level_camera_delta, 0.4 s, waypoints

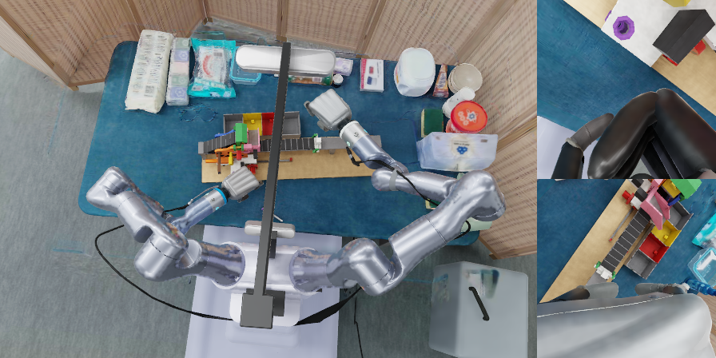R 139 1014 489, -28 96 9, -61 -24 75, 20, tips -11 101 115, -23 126 133, -28 81 85, -45 82 78, -63 85 73. L -59 1248 331, 27 96 -8, 76 -16 63, 27, tips -5 92 120, 14 121 147, 16 84 79, 34 89 74, 51 87 66. Camera 1304, 0 96 29, 100 0 0

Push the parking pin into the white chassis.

R500500500500500500505t500500499i500500500 L513506482474486484505t500500500i500500500m500500500l500500500
